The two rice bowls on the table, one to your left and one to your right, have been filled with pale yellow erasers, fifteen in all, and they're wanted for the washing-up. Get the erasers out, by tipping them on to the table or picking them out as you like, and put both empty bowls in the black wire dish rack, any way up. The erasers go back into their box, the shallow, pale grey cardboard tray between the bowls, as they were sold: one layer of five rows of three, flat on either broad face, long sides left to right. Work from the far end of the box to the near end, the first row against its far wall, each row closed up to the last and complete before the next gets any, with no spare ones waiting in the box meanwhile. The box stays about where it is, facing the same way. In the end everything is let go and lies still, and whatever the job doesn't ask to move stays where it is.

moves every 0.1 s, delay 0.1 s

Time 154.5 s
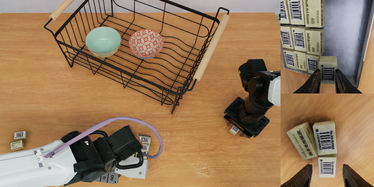C561 R577679320500600499570499429040 L488674295514594531488532406019

L509492501501501495500
L506496501
L504496500
L503497501
L503497501
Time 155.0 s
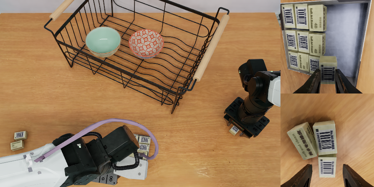C561 R577679320500600499570499429040 L490673295519593531489534406019

L503497501
L502497501
L502497501
L502497501
L502497501
L502497501
L502497501
L502497501
L502497501
L502498501
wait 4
L499503499500500501500
L498506499499500502500
L497510498498500504500
L496514497497500505500
L496516497497500506500
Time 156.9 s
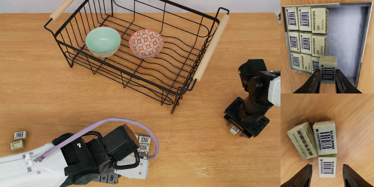C561 R577679320500600499570499429040 L490672295520593532489534407019

L495517497497500506500
L494513499498500505500
L494510501498500504500
L493509502499500503500
L492509504499501503500
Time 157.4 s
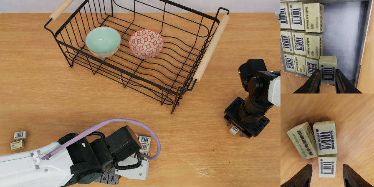C561 R577679320500600499570499429040 L489675295517594530488532406019

L493509502499501503500
L494509501499501503500
L495509498498501503500
L496509498498501503500
L495509498498500503500
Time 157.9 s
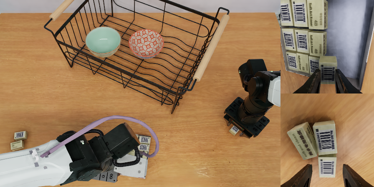C561 R577679320500600499570499429040 L489675297517594530488532406019

L495509498498500503500
L496508498
L496506499
L497505499
L497505498
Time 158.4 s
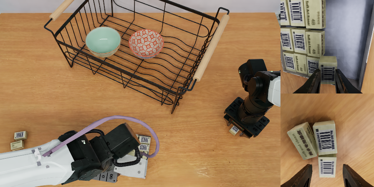C561 R577679320500600499570499429040 L488676296516594529487531406019

L497505498
L497504498
L498501498500500500500
L499498498501500499500
L498498497
L497498496
L496499496
L496501496500500500500
L496502496
L496504496499500501500
L496504496
L496504497
L496504497
L496504498
L496504498
L496504498
L496504498
L496504498
L496504498
L496504498
L496504498
L496504498
L498498498501500500500
L500492498502500498500
L501491495502500497500
L501490493502500497500
